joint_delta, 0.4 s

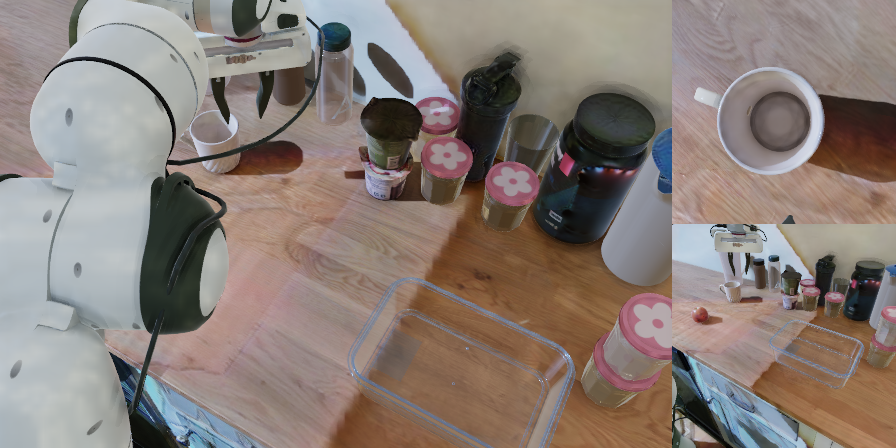R joints 20 23 0 -83 3 105 19, 627 244 170, -6 6 -100, 71 -70 -9, 43. Camera 41 -239 882, 52 28 -81, 48 -88 0

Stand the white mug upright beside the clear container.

R506528501547499477524501
